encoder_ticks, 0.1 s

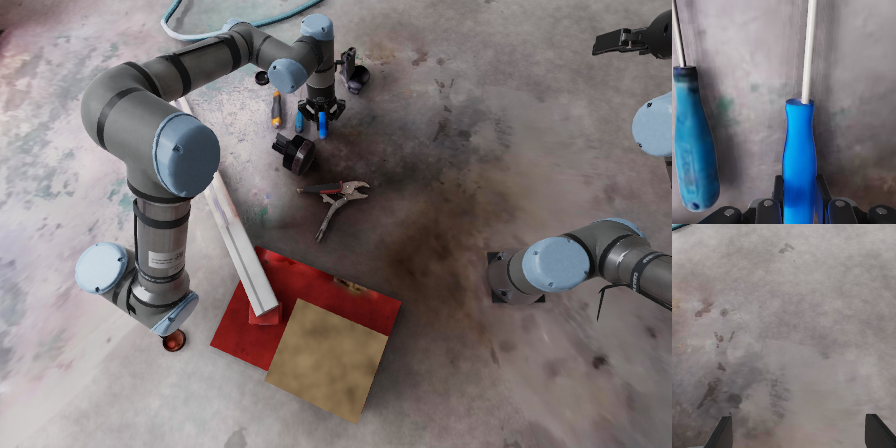R joints -71 -53 -110 -79 82 17, 372 -554 431, 48 2 -88, 0 -100 -2, 88. L joints -122 -127 -83 -72 82 329, 450 22 25, -25 0 -97, 1 -100 0, 24. Camera -143 -21 1060, 27 0 -96, -1 -100 -1
1237,1440,798,1150,2981,2237,88,661,603,1101,1224,2981,5786,24

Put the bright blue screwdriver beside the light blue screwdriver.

1237,1440,798,1150,2981,2237,88,660,598,1104,1220,2983,5784,45
